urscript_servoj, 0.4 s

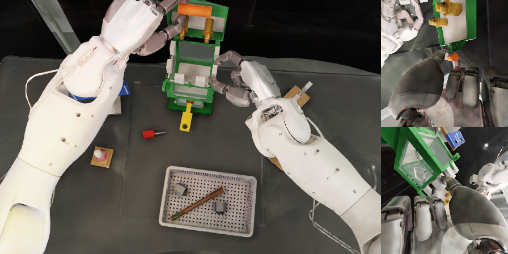R joints 65 -37 14 78 -73 -22 -10, 611 -39 204, 37 79 -48, -93 35 -12, 21, tips -46 -78 197, -44 -108 197, -25 -77 96, -5 -80 91, 13 -87 82. L joints 68 -25 37 62 -120 -25 18, 659 31 378, 60 -70 -39, 49 -6 87, 18, tips -43 82 193, -43 109 194, -25 77 98, -4 79 93, 14 85 83. Camera 237 13 950, 30 0 -95, 1 -100 0
servoj([1.1261, -0.6432, 0.2506, 1.3606, -1.2775, -0.3819, -0.1661]) # right
rq_move(198) # right
set_thumb([-0.046, -0.078, 0.197]) # right
set_index([-0.044, -0.108, 0.197]) # right
set_middle([-0.025, -0.077, 0.096]) # right
set_ring([-0.005, -0.080, 0.091]) # right
set_little([0.013, -0.087, 0.082]) # right
servoj([1.1927, -0.4361, 0.6493, 1.0749, -2.0944, -0.4316, 0.3194]) # left
rq_move(207) # left
set_thumb([-0.043, 0.082, 0.193]) # left
set_index([-0.043, 0.109, 0.194]) # left
set_middle([-0.025, 0.077, 0.098]) # left
set_ring([-0.004, 0.079, 0.093]) # left
set_little([0.014, 0.085, 0.083]) # left

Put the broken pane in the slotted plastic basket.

servoj([1.1615, -0.6677, 0.2648, 1.4119, -1.2677, -0.3548, -0.2120]) # right
rq_move(255) # right
rq_move(255) # left
set_thumb([-0.043, 0.081, 0.194]) # left
